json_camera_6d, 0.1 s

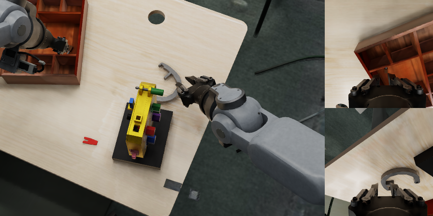R 51 -69 1093, -34 -31 89, -88 44 -18, 28. L -254 -156 1099, 16 2 99, -93 -34 16, 19. Camera 1015, 0 -39 -92
{"right": {"position": [0.051, -0.069, 1.093], "rotation": [0.338, 0.842, 0.420, -0.877, 0.444, -0.185], "gripper": 0.028}, "left": {"position": [-0.254, -0.156, 1.099], "rotation": [-0.343, 0.939, 0.033, -0.925, -0.343, 0.161], "gripper": 0.019}}

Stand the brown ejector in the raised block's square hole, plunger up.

{"right": {"position": [0.051, -0.069, 1.093], "rotation": [0.338, 0.841, 0.421, -0.876, 0.445, -0.184], "gripper": 0.029}, "left": {"position": [-0.258, -0.159, 1.104], "rotation": [-0.327, 0.945, 0.017, -0.935, -0.327, 0.140], "gripper": 0.019}}
